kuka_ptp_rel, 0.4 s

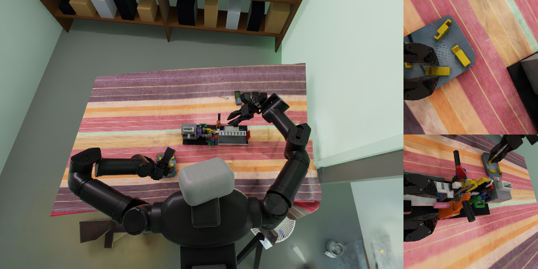R joints 106 -139 -83 -55 -52 2 70, 502 -177 131, -13 72 -68, 96 -6 -26, 28. L joints 83 119 35 -132 106 17 44, 247 207 45, 21 -11 -97, -51 -86 -1, 16. Camera 66 0 1286, 30 0 -96, -5 -100 -2

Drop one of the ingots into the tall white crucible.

R: GRIP(29.0)
L: PTP_REL {A1 -0.88, A2 -1.11, A3 -0.11, A4 -0.88, A5 -0.30, A6 0.65, A7 -0.23}
L: GRIP(0.0)
